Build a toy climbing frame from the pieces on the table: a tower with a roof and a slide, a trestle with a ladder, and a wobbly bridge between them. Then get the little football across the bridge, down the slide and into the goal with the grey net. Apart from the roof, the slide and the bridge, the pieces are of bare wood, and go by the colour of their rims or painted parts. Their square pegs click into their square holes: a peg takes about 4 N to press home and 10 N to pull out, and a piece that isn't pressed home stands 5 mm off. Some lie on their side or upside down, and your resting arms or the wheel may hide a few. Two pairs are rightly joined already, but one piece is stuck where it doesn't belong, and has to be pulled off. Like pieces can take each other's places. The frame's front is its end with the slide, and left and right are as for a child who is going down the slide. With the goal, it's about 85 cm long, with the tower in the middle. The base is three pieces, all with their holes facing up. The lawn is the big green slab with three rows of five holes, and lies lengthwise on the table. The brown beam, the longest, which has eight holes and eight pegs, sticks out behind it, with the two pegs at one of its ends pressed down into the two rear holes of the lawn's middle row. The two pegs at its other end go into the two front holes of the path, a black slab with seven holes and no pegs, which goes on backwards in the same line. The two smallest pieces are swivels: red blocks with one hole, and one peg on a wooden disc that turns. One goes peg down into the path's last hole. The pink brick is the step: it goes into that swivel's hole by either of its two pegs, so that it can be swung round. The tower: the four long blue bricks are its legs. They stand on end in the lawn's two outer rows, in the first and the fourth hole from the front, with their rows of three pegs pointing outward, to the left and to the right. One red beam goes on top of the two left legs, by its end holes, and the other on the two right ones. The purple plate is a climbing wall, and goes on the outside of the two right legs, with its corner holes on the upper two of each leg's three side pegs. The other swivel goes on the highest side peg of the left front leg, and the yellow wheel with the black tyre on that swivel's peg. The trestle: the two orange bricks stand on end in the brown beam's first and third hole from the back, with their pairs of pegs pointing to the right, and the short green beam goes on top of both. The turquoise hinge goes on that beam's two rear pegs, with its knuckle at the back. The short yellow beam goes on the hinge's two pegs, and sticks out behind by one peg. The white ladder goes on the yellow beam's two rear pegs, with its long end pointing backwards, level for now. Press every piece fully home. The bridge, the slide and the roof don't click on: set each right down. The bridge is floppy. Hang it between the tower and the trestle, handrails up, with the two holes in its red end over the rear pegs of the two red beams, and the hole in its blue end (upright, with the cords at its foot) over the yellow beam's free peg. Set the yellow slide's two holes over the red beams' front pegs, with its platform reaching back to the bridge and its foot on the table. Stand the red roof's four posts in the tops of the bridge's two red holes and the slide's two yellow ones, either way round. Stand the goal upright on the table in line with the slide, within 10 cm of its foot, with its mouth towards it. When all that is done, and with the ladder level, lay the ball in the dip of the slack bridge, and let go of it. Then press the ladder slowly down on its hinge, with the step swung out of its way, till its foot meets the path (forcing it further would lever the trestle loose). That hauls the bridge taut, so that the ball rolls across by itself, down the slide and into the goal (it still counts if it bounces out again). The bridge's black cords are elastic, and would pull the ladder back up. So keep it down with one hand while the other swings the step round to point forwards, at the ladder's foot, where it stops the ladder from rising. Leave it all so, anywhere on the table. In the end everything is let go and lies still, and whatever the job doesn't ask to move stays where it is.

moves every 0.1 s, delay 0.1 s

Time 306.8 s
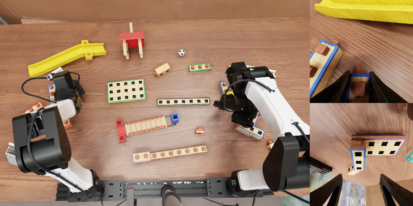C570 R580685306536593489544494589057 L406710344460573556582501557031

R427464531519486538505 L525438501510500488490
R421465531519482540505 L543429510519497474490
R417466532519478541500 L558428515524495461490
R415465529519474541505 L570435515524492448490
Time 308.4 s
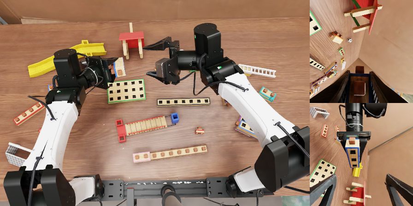C570 R489644337403522511489422562073 L468662347559546567487424564031

R483516492494492502500 L510495495500503496490
R491515496494495501500 L509496496500503497490
R495513498495496501500 L509496496500503498490
R497512498495497500500 L507497496500502498490
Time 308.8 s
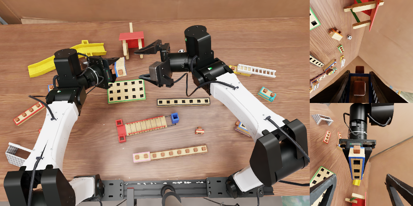C570 R485645335402521507488422562073 L469661346560545566486425564031

R497512498495497500500 L505497497
R497512498495497500500 L502498498
R498512498495497500500 L501499498
R498510498496497500500 L500499498
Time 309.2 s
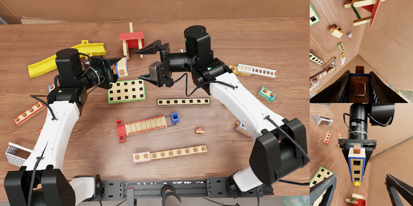C570 R485646335402521506487424563073 L470661346562544565485425565031

R499507498497498500500 L500499498
R500504498
R500502499
R500502500 L500503499
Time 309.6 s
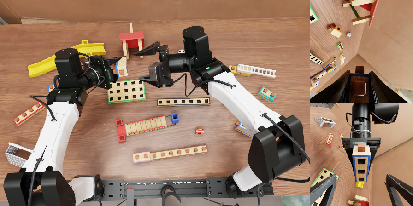C570 R485647335402521503486425565073 L470660346562543566485424564031

R500502500 L500503499
R500502500 L500503499
R500502500 L500502500
R500502500
